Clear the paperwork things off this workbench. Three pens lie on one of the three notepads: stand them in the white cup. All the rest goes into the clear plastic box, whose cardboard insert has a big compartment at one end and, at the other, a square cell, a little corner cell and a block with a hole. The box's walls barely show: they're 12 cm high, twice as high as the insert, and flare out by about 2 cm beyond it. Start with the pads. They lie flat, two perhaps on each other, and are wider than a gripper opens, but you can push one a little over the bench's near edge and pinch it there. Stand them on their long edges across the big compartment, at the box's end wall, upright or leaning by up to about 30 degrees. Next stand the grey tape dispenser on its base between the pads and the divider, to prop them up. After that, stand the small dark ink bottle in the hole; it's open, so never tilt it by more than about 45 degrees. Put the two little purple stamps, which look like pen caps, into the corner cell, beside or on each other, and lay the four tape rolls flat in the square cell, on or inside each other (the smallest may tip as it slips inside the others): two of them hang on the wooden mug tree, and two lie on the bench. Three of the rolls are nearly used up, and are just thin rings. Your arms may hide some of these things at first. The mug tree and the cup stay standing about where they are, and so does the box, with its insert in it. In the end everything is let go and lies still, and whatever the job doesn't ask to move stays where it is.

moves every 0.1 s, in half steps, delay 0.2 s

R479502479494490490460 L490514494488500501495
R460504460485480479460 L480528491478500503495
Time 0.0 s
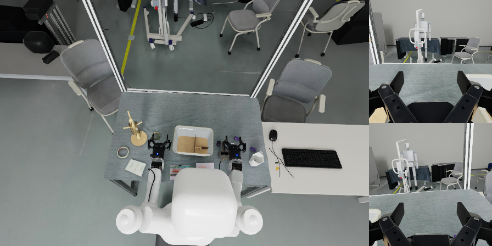C561 R586781384503502600600508497090e570770265 L467779384505497600400500505089e455776266

R454510446481478475460 L471534487474502505500e452502492
R454508446483478475467 L471534487474502505500e440502497
R452508446483478477479e546494446 L469532485474502507500
R454508446483478477490e548490452 L473532485474502505500
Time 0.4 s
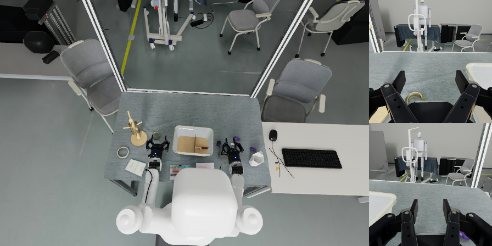C561 R577782375490514598599492511035e574770257 L462785383506515599400500506085e451776266

R453510444483476475500 L471532485474504503500
R451508444481476475500 L471530485474504503500e450496502
R452510446481478475500 L469528483474502505500e446494504
R452510448483478475500 L469526483476504507500
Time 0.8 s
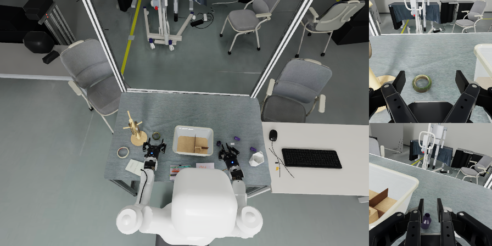C561 R567783364478530593593479529026e581768249 L457792379508535593400499509085e444775265

R452512448481478477500 L471524485476506505500
R452512450481476477500 L469524485476506505500
R450512452483476475500 L469520485476504507500
R450514454483476475500 L469520485474504507500
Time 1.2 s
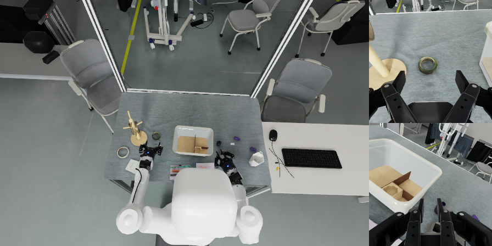C561 R556786353470548582581467549026e585767245 L451799375510554583401497513085e435774267

R448518458481476477500 L469518485476504505500
R448518462481478475500 L467518485476504505500
R449516468483476475500 L469522483474506505500
R445516472483476477500e522498543 L469520483476506505500
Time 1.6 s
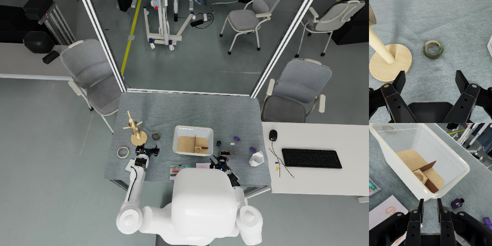C561 R548790344468564570567463564026e587766246 L446803371510568573401497517085e431773269

R445518478483476477500e525496557 L467518481476504505500
R449520482485474477500 L467518481474504507500
R449524486485476477500 L469516481474506507500
R445524488483476477500 L469516481476506505500
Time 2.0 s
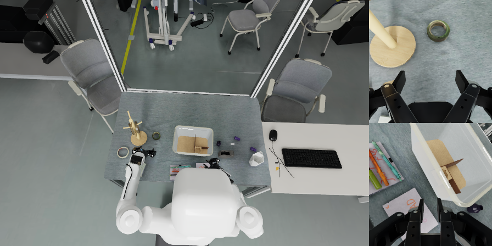C561 R536796338470579553545463581026e588766257 L440808366510582556402497522085e426771272

R444524494483476477500e494494586 L469516479476504505500
R446524500483476477500e498488594 L469514479474504507500
R454524508485474475500 L469512479474504507500
R448522508487474477500 L471512479476504507500
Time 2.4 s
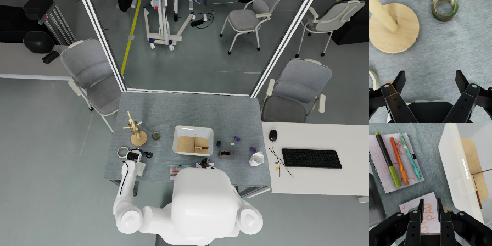C561 R527802335476589538527468591026e584766268 L435811362509591541403498525085e423769275

R466510508493486486500e487486561 L481506489486502505500
R470508509493488488500e495478564 L483504489488502503500
R477514513491484482500 L483506485484502503500e475484513
R471510513493484484500 L481506485484502505500e471480513
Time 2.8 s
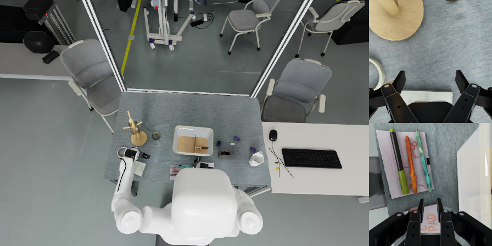C561 R520806336485595526510475596026e579764282 L431813358507596527404499528085e420766279

R478504509496490492500 L484502493492502504500
R484502507496492492500e500474548 L488502493494502502500
R486504507496492492500e502468556 L490504490492502502500
R491502514500492490500 L490504492492500504500
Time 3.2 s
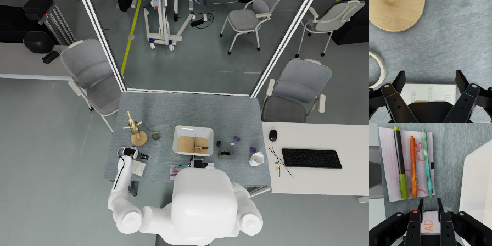C561 R515808336489597521502479598026e576761290 L429814356506598521404499529085e417764281

R488504511498494492500 L490502494492500502500e474482511
R484504505496492492500e490476540 L490502492492500502500e470478511
R486504507496492492500e492468546 L482500495492502504500
R493500512500494492500 L490502494494502502500
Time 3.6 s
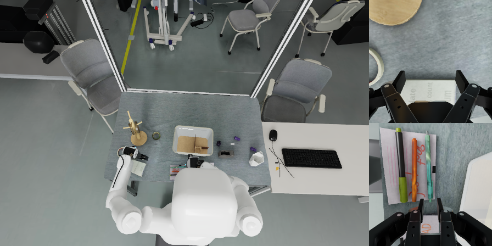C561 R513809337493598517496482598026e575757297 L427814354505599516404500530085e415762282

R494498508 L494500498
R496498502e500492510 Le490492502
Re504492510 Le490492502
L494498502
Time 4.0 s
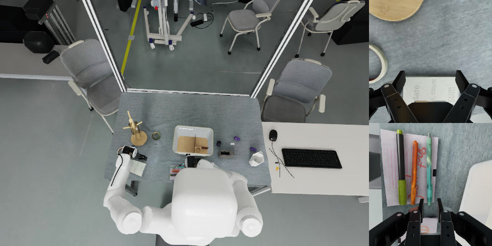C561 R512809338496599517493483598026e573754302 L427815353504599513405500530085e413761283

hold
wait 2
L498522500
L500546502
L504548498
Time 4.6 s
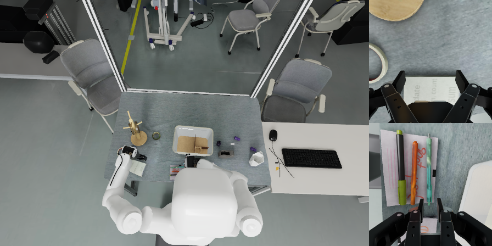C561 R512809339496598517493483598026e574753303 L426816354503599514405499530085e412760283

L506536498
L504518500
L504506500e496496504
L505500484500508500500e483494489
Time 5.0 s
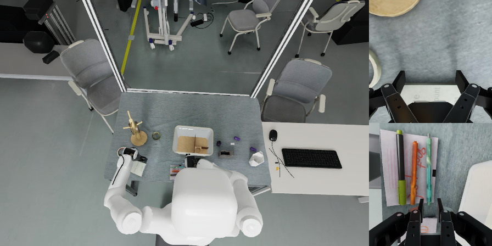C561 R512809339496598517493483598026e574753303 L426823354503599513405499530085e413761283

L502498466500514502500
L504502454500518502500
L504506450498518500500
L502510446496518500500
